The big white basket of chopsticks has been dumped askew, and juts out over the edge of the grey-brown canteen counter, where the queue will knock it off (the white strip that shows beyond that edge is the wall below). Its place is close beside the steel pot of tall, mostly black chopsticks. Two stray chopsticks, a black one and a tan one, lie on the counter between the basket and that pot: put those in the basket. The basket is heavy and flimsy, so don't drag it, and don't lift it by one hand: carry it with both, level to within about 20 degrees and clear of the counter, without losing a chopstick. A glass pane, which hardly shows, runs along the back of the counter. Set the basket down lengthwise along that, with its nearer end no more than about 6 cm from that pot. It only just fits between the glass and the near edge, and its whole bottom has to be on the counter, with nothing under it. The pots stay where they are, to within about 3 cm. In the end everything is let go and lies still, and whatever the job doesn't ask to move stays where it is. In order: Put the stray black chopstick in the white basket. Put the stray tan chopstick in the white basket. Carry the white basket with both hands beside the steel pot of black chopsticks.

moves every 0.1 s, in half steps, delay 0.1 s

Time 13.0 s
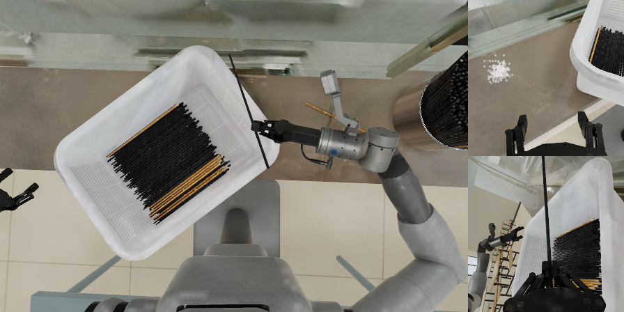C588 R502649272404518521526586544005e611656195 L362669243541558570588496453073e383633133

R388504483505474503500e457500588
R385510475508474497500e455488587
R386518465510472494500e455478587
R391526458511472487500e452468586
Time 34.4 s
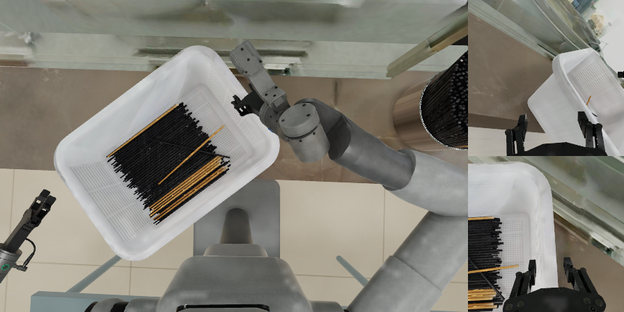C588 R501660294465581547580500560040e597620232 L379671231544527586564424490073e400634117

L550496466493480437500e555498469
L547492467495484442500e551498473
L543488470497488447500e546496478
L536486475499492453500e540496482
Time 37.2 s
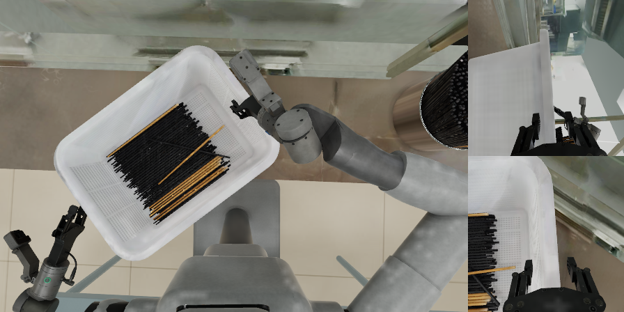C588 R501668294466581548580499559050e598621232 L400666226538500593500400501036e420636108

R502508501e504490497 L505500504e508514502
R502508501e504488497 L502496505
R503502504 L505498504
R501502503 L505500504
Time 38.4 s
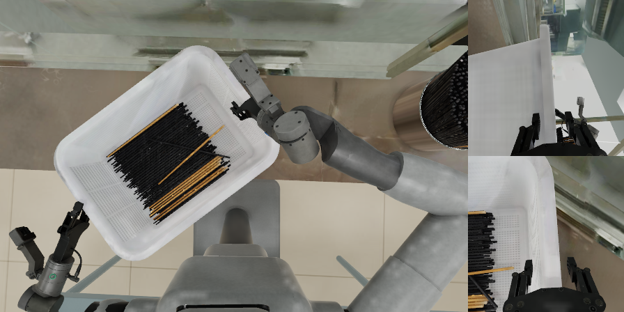C588 R501672293466581547580499559050e598621231 L403667227538501593500400501036e421637108

L497496501
hold
hold
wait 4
R500500500500500500460 L500500500500500500463
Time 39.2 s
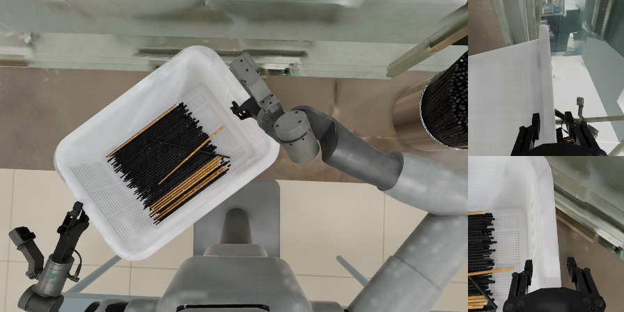C588 R501672294466581548581500559050e598621231 L402666228538500593500400500036e422638108

R500498500500500500460 L500500500500500500463
R500498500500500500463 L500500500500500500476
R504498502500500500472 L500498500500500500492
R504498502500500500472 L500498500500500500492
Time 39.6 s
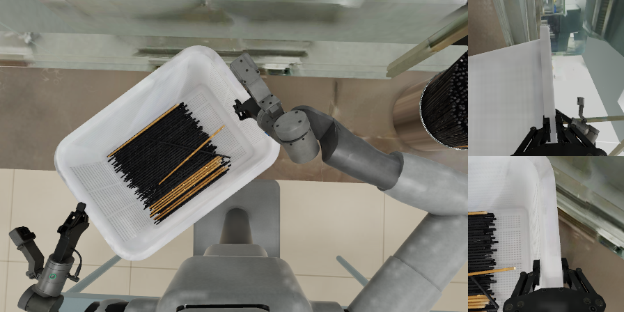C588 R501672293465581547580500559029e598621231 L402667228538501593500400501008e422638108

R502498501500500500472 L500498500500500500492
R501498503
R501498503
R501498503
hold
R501486503 L499488502
R501476503 L499476502
R500466504 L497468501
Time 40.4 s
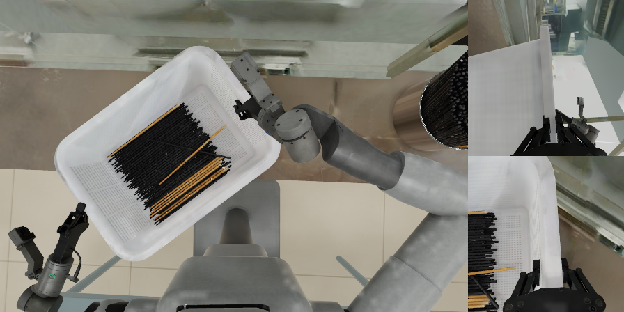C588 R501672293465582546580501560029e598621231 L403666228538501593500400502008e421637108

R500462504 L499464502
R500474504 L499478502e505500498
R499486506 L500490500e506510501
R500492504 L500494500
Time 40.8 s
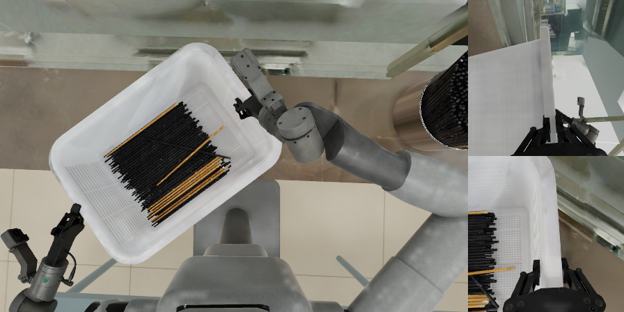C588 R501667293465582546580501560029e598618231 L403661228538502593500400502008e422634108

R500492504 L499494502
R500492504 L499494502
R500494504 L499494502
R500494504 L499496502
R501496503
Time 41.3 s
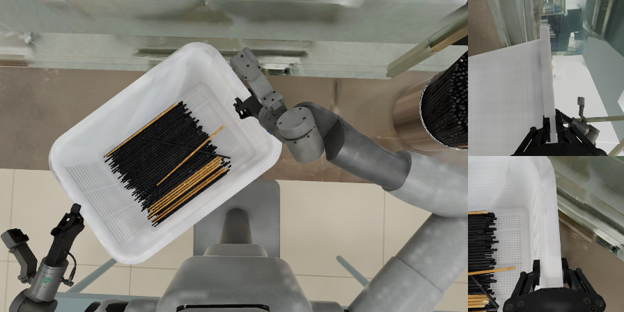C588 R501667293465581546580501560029e598618231 L403661228538501593500400501008e422635108

hold
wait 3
R512500497500502500490 L505498503500502500492
R523500493500504500490 L512500508500504500492
R529500492501506498490 L515500510500506500492
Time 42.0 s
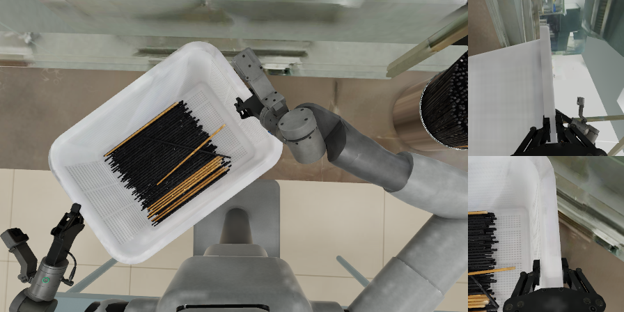C588 R502666293465581547581501559029e599618230 L403660228539501592500400501008e422635108

R523502493 L512502508
R523502493500504500490 L514502509500504500492
R529502492500506500490 L515502510500506500492e494514504
R531504491498506499490 L517502511500506500492e493514505
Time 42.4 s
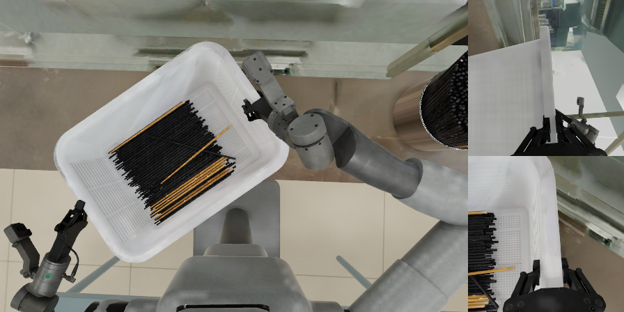C588 R507666291467581549583500556029e602618227 L406660230542500591500400500008e420635108

R523504493 L514502509
R526502493500504500490 L514502509498506499492
R529502492500506500490 L514502511498506499492
R531504491498506499490 L519504511500506500492
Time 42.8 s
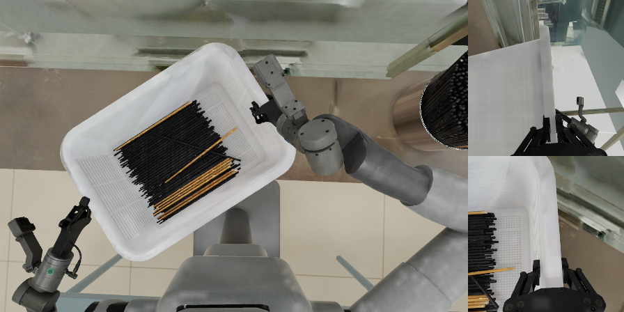C588 R512666290468581550585500553029e606618224 L409660232545500589500400500008e418637109

R523504493 L514504509
R523502493500504500490 L514502509500504500492
R529502492500506500490 L516502512498506499492
R531502491498506499490 L518502513498506499492
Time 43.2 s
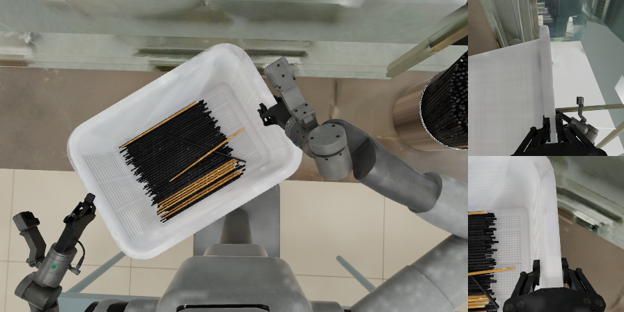C588 R517666289470581551586500551029e609618220 L412660234548500588500400500008e416638110

R523504493 L514502509
R523502493500504500490 L515502510500504500492
R529502492500506500490 L516502512500506500492
R531502491500506500490e516490477 L517502515499506502492
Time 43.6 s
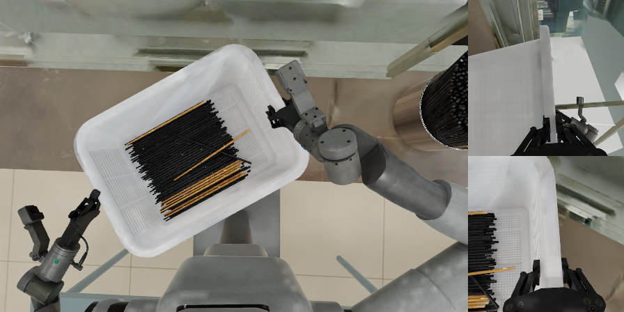C588 R522666287472581552588500548029e612618216 L415660236551500586500400500008e413638111

R523504493 L514502511
R525502494499504497490 L515502510500504500492e493512505
R527502491499506497490 L516504512500506500492e489514508
R531504491498506499490 L520502514500506500492
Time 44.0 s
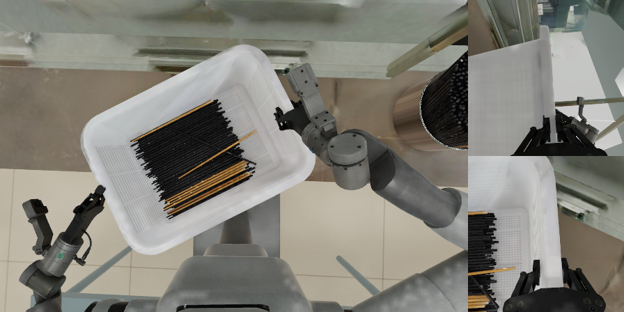C588 R527666286474581553590500544029e614617212 L419660239554500584500400500008e410639113

R525504494 L516502512
R526504493500504500490 L516502512500504500492
R527504491500506500490 L518502513500506500492
R529504490498506499490 L519502516497506501492
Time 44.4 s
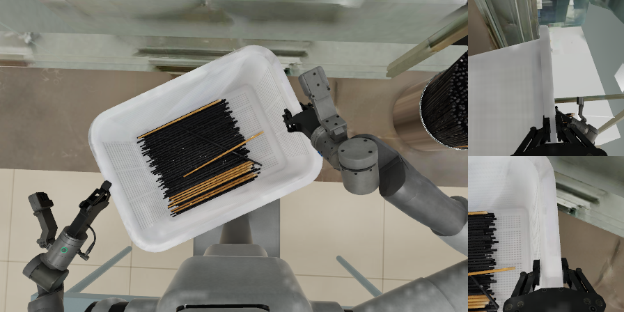C588 R532666285476581554591500541029e617617207 L422660241557500582500400500008e408640114

R523504493 L514502511
R523504493500504500490 L517502511500504500492
R528504493500506500490 L520504514500506500492
R530504492498506499490 L521502517500506500492
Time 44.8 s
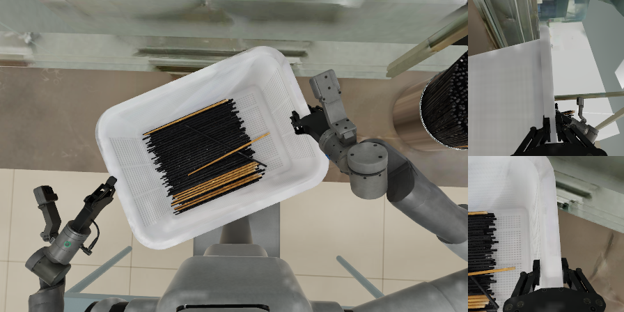C588 R537666283477581554593500538029e619617203 L426660244559500580500400500008e404641117

R523502493 L516502512
R526502493498504499490 L519502511500506500492
R529502492500506500490 L520502514499506502492
R529504492500506500490 L521502517499506502492
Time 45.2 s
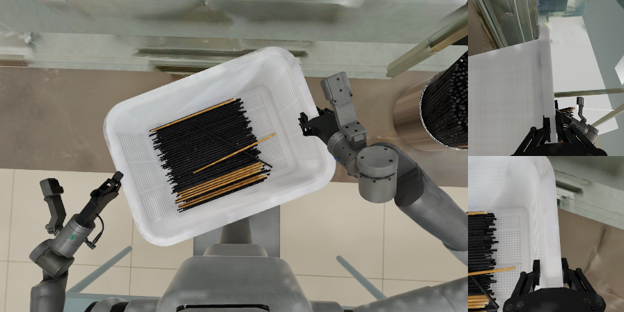C588 R542666282480581555594500535029e620617199 L429660247562500578500400500008e400642119

R523502493 L515502514
R525504494498504499490 L518502513500504500492
R528504493498506499490 L521502517500506500492
R530504492498506499490 L523502518500506500492
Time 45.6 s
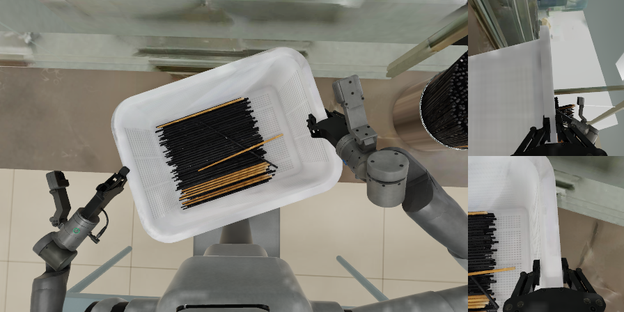C588 R547666281482581556595500531029e622617194 L433660249565500576500400500008e396643123

R523502493 L518502513
R523502493500504500490 L518502513500506500492
R526502493500506500490 L521500517500506500492
R530504492500506500490 L523502518499506502492
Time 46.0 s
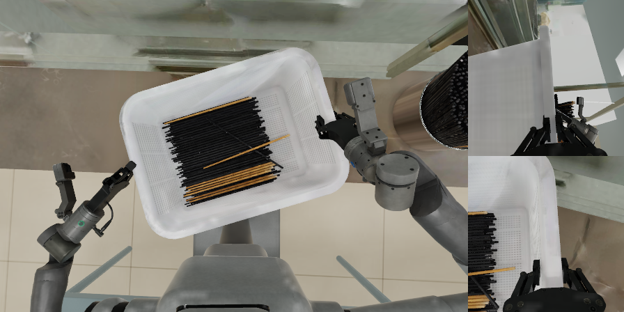C588 R552666280484581557596500528029e623617189 L437660252568500573500400500008e392644127

R523504493 L518502513
R523504493498504499490 L520502514499506502492
R528504493498506499490 L521502517500506500492
R530504492 L525502517500506500492
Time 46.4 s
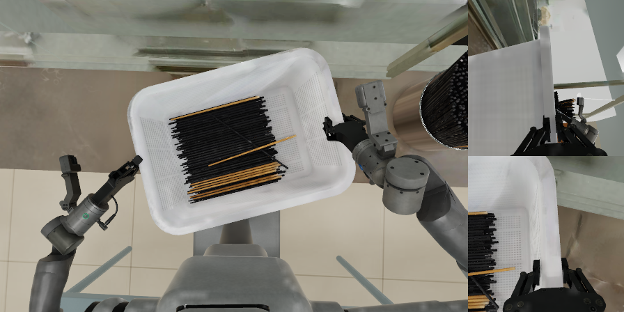C588 R557666279486581557597500524029e624617185 L441660256570500571500400501008e388645131

R523504493498504499490 L518502513
R522504495498504499490 L518502513499504502492
R525504494498506499490 L521502517499506502492
R528502493 L524502518500506500492
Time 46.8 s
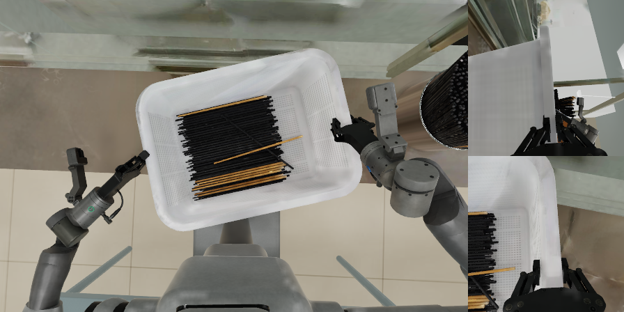C588 R562666278488581557598500521029e624617181 L445660259573500569500400501008e384646136

R522502495500504500490 L520502514
R522504495500504500490 L518500513502506501492
R523504493498506499490 L521502517501506503492
R528504493 L524502518499506502492
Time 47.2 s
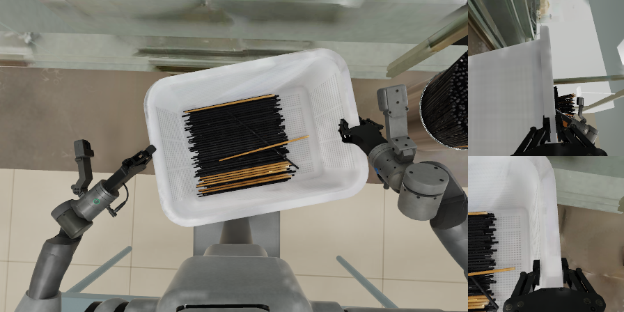C588 R567666277490581558598500518029e624618177 L450660262575500566500400500008e381646142

R521504494497504501490 L518502513
R520504496 L518500513502504501492
R524504496500504500490 L522502515502506501492
R527504495500506500490 L524500518501506503492
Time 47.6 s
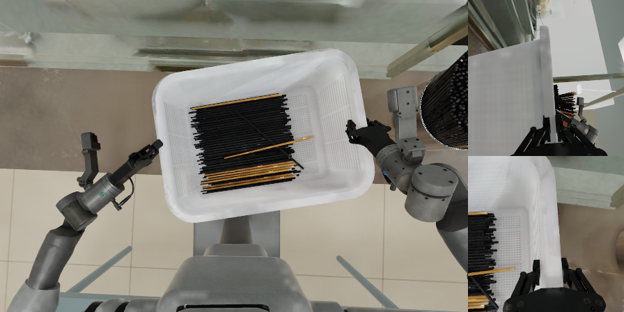C588 R571666277491581558599500515029e624618174 L454661265577500564500400501008e377646148

R521504494 L518500513e495512524
R521504494497504501490 L518502513499504502492e498516523
R522504495 L522502515500506500492
R524504496499504502490 L524500518
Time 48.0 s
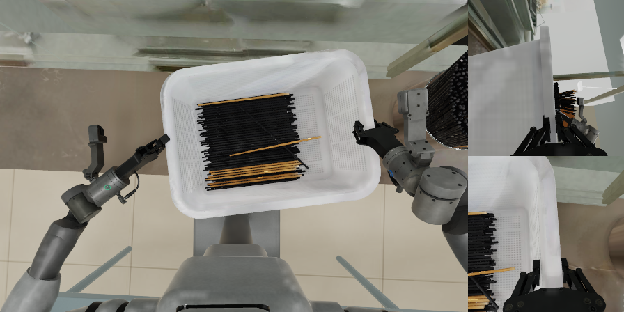C588 R576666276493581558599500512029e624618170 L458661268579501561500400501008e375647155

R520502496500504500490 L518500513502504501492
R520504496498504499490 L518500513
R522504495497504501490 L521500517501506503492e499518529
R525502494499506502490 L524500518501506503492e503526530
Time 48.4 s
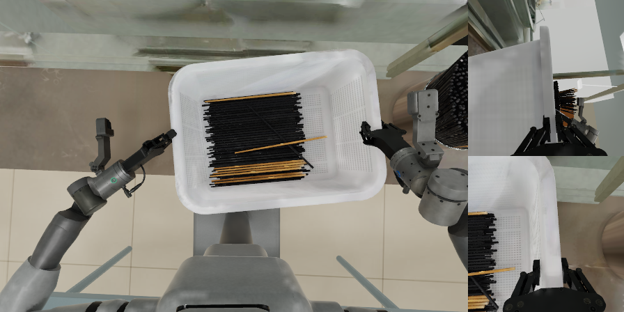C588 R580666275495581559600500509029e624618167 L462661271581500559500400501008e373647161

R520502496 L519498516
R519502498500504500490 L517498515502504501492
R521504497 L521500517
R524504496497504501490 L525500517502506501492e515538525
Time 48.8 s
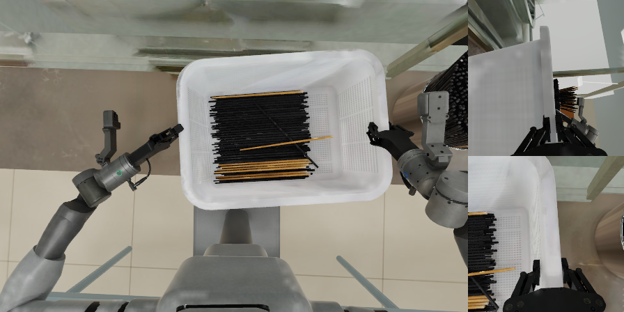C588 R585666275497581559600500506029e624618165 L466661274582500557500400501008e374650167

R520504496 L518500513e519544516
R519502498499504502490 L517498515502504501492
R521502497 L521498517
R524504496498504499490 L524498518501504503492
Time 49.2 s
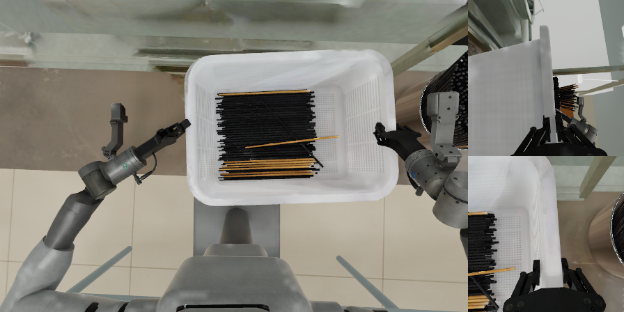C588 R589666274498581559600500503029e623618163 L471661277584500554500400501008e377658172

R517504497 L517500515e523538518
R517504497499504502490 L517498515502504501492e528542516
R521504497 L522496515
R521502497499504502490 L523496516502504501492
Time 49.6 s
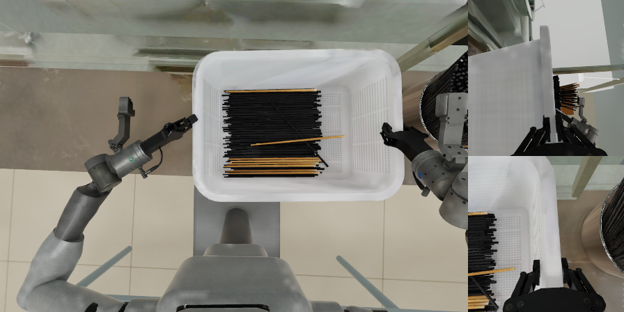C588 R593666274500581559600500501029e623618161 L475661279586500552500400501008e380663175

R517502497 L520498514
R514504498497504501490 L518500513e524530518
R514506498 L516502512502502501492e528534516
R514506498 L514500511502504501492
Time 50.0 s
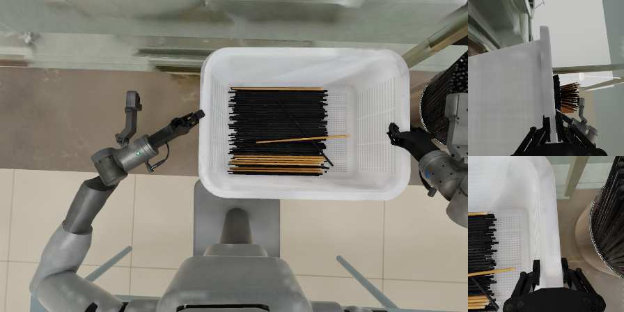C588 R597666274502581559600500498029e623618160 L479661282586500550500400501008e384668179

R512508497499502502490e499488493 L513500511
R508506497e498486495 L510500507
R508508497 L509502504e522520506
R509510495 L509504504501502503492e524524505
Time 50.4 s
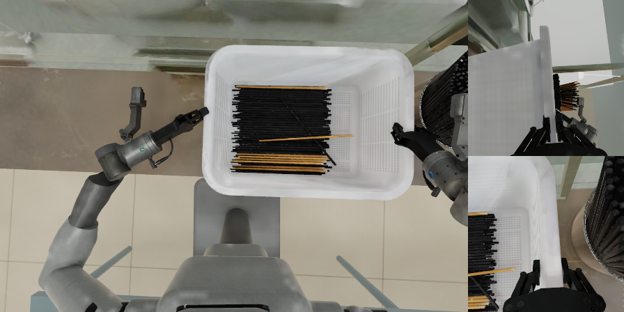C588 R599666274502581559600500497029e622617159 L482661283587500549500400501008e387671182

R507510495497502501490 L508504506
R506512496 L508504506
R506510496 L507504503
R504512495 L505504503
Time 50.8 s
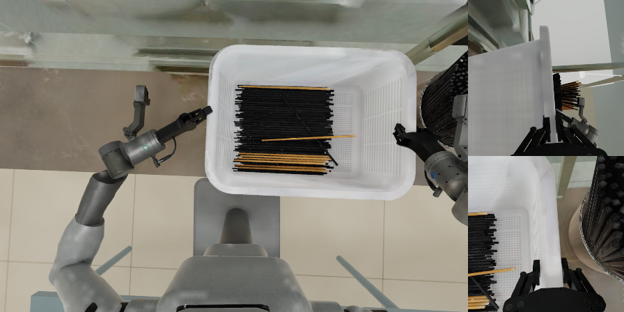C588 R601667274503581559600500496029e622617158 L483662284588500548500400501008e390674182

R502512496 L504506502e520516501
R502512496 L504506502e522520500
R502512496 L502504501
R500512496 L501504503502502501492
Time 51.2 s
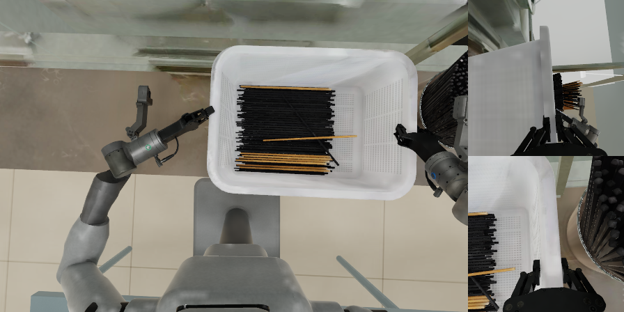C588 R602668273503581559600499495029e622617157 L484664284588501548500400501008e393677182

R500514496 L501506503
R500510496 L501504503
R499510497 L500502500e515512496
R499512497e498488499 L499504502e518514495
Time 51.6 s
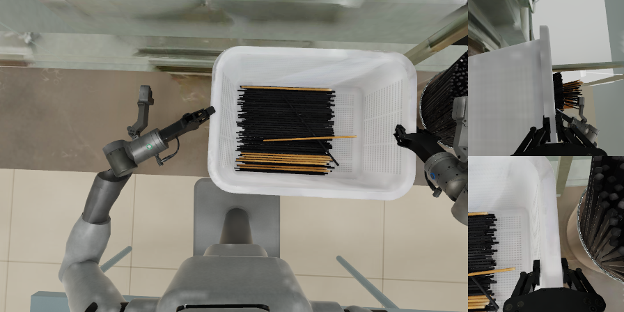C588 R602669273503581559600500495029e622616157 L485665284588500547500400501008e394678182

R497514496e498486499 L499506502
R497512496 L499506502
R497512496 L497504501
R497512496 L497504501
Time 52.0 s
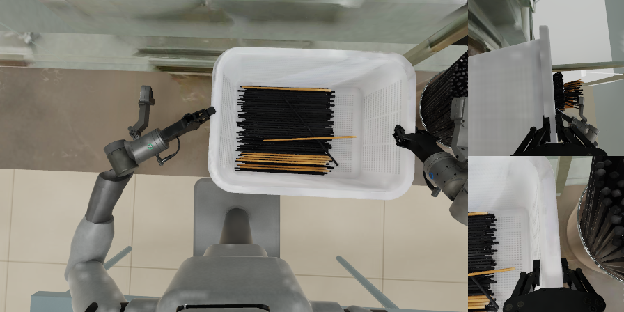C588 R603670273503581559600500495029e622615157 L485666284588500547500400501008e396679182

R497512496 L497504501
R497508496 Le512510497
R497508496 Le512510497
R497508496
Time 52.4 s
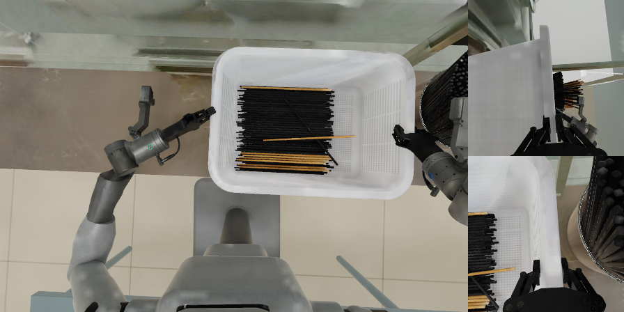C588 R602671273503581559600500495029e622615157 L485666284588500547499400501008e397680181

R497508496
R497506496
R497506496
R499504497
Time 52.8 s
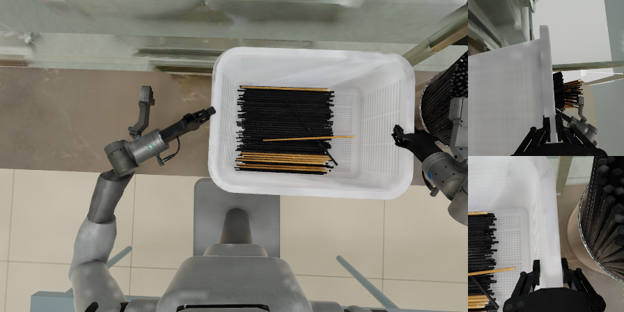C588 R602671273503581559600500495029e622615157 L485666284588500547500400501008e398681181

hold
hold
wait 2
R500500500500502500516 L500502500500500500528
R500500500500502500516 L500502500500500500528
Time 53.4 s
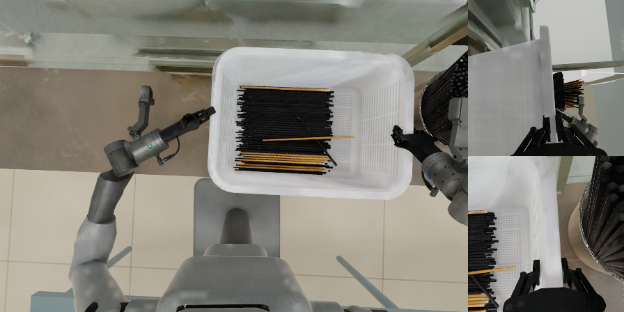C588 R602672273503581558600500495029e622615157 L484666285588500547500400500010e398681181

R498500499502500501514 L504504497499500502522
R491502500 L507508495497502501506
R492504498 L507508495
R492502498 L504506497
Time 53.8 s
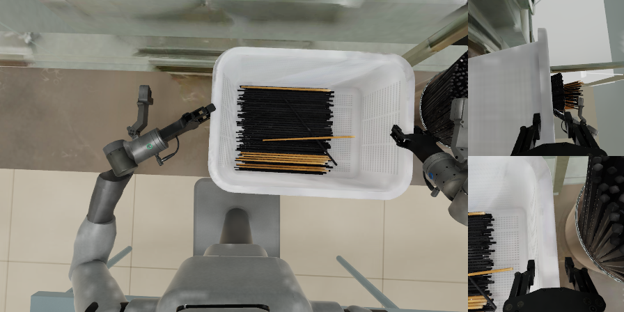C588 R603672273504581559600499495044e622615157 L484666285588500548500400500034e398681181

R494502499
R496500500
hold
R498488495 L488500497
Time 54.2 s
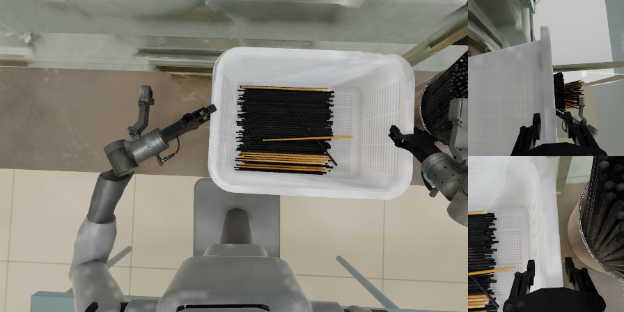C588 R602672273503581559600500495044e622615157 L485666285588500547500400501034e397680181

R497478492 L478500496
R500470491 L471502495
R500470491 L471502495
R502472492 L473502496
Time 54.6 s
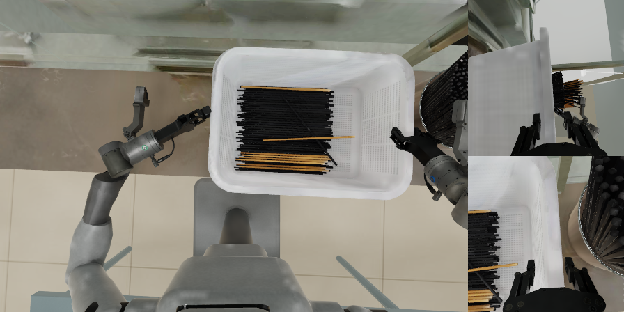C588 R602668271502581558600500495044e621615155 L481666283588500547500400500034e396679180

R501476494 L477502498e499500488
R502484496 L485502499e504504491
R498484490 L483494498
R494482481 L479488497
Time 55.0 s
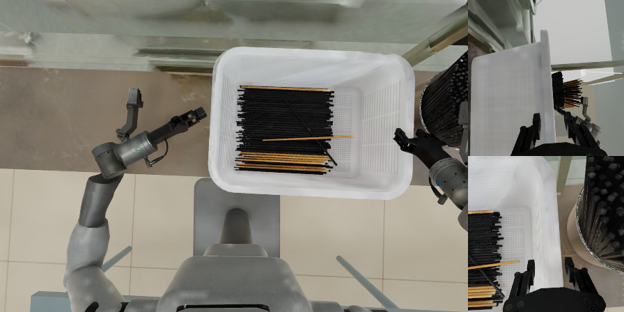C588 R601665270502581558600500495044e621615154 L477666283588500547500400501034e395679178

R493480479 L478486496
R493480479e491484478 L478484496
R494478479e491482478 L478484496
R493482477 L478484494
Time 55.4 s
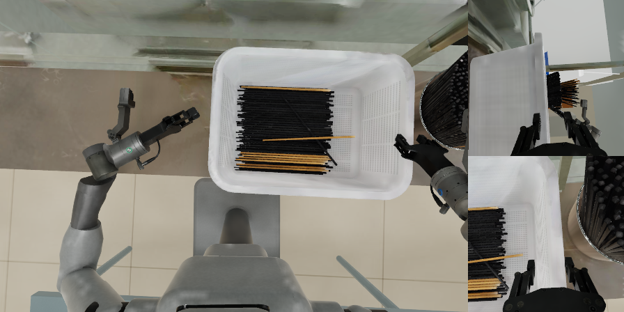C588 R599661266502581559600501495044e620613150 L473662282588500547500400501034e392676177

R496488485 L485490495
R501496494 L492498498
hold
hold
